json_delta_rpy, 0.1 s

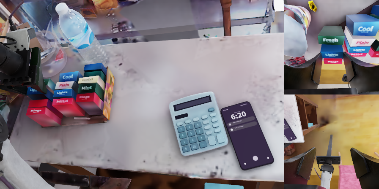R 280 -356 313, 46 1 -89, -1 -100 -2, 87. L 328 522 110, 20 2 -98, 10 -100 0, 51. Camera 5 2 699, 44 31 -84, 14 -95 -27

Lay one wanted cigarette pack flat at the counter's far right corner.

{"left": {"position": {"x": 1.2, "y": 0.7, "z": 7.2}, "rotation": {"roll": 0.1, "pitch": -0.5, "yaw": 0.0}, "grip": 0.13}}
